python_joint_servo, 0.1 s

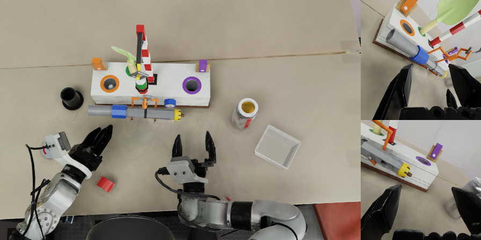R joints -41 -44 86 -23 37 6 -84, 291 -80 84, 100 1 -6, 4 -91 41, 68. L joints 5 52 -8 -37 -99 8 20, 296 123 123, 88 -40 -26, -7 -64 76, 49. Camera 79 -54 924, 29 0 -96, 1 -100 0
right.servo_j([-0.709, -0.776, 1.493, -0.396, 0.638, 0.106, -1.471])
right.gripper.move(0.068)
left.servo_j([0.088, 0.909, -0.131, -0.637, -1.735, 0.137, 0.346])
left.gripper.move(0.049)

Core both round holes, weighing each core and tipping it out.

right.servo_j([-0.566, -0.704, 1.346, -0.338, 0.568, 0.018, -1.499])
right.gripper.move(0.069)
left.servo_j([0.021, 0.738, -0.245, -0.690, -1.723, 0.071, 0.590])
